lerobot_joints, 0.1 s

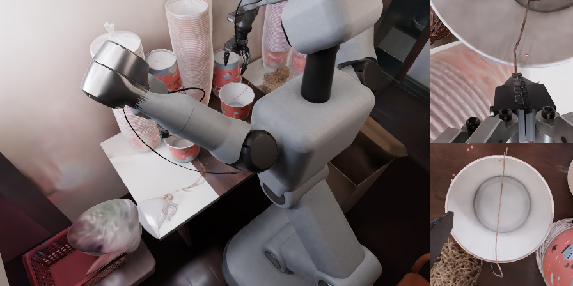R joints -106 -60 60 91 66 -10 -60, 473 -144 273, -5 25 -97, 99 16 -1, 91. L joints 103 53 -41 -122 -37 22 12, 450 252 155, 43 0 -91, -84 38 -39, 1. Camera -283 525 1088, 48 -36 -80, -61 -79 -1
{"right_j1.pos": -106.3, "right_j2.pos": -59.5, "right_j3.pos": 59.6, "right_j4.pos": 90.7, "right_j5.pos": 66.3, "right_j6.pos": -10.3, "right_j7.pos": -59.9, "right_grip.pos": 90, "left_j1.pos": 103.2, "left_j2.pos": 53.3, "left_j3.pos": -41.2, "left_j4.pos": -122.4, "left_j5.pos": -37.4, "left_j6.pos": 22.2, "left_j7.pos": 11.8, "left_grip.pos": 1}

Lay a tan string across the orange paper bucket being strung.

{"right_j1.pos": -106.3, "right_j2.pos": -59.5, "right_j3.pos": 59.6, "right_j4.pos": 90.7, "right_j5.pos": 66.3, "right_j6.pos": -10.3, "right_j7.pos": -59.9, "right_grip.pos": 90, "left_j1.pos": 103.2, "left_j2.pos": 53.3, "left_j3.pos": -41.2, "left_j4.pos": -122.4, "left_j5.pos": -37.4, "left_j6.pos": 22.2, "left_j7.pos": 11.8, "left_grip.pos": 18}
